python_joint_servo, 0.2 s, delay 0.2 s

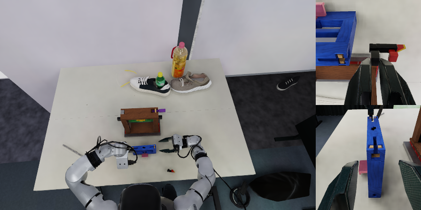R joints -53 -50 71 44 78 -31 80, 295 -74 100, -3 99 -14, 100 3 0, 43. L joints -84 63 -71 -11 16 -33 -80, 284 107 116, 24 0 -97, 0 100 0, 8. Camera 36 -40 1035, 47 -3 -88, -5 -100 1
right.servo_j([-0.920, -0.868, 1.248, 0.768, 1.358, -0.533, 1.394])
right.gripper.move(0.043)
left.servo_j([-1.465, 1.098, -1.248, -0.197, 0.282, -0.579, -1.403])
left.gripper.move(0.008)

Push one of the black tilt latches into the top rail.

right.gripper.move(0.044)
left.servo_j([-1.550, 1.081, -1.330, -0.195, 0.256, -0.526, -1.356])
left.gripper.move(0.000)
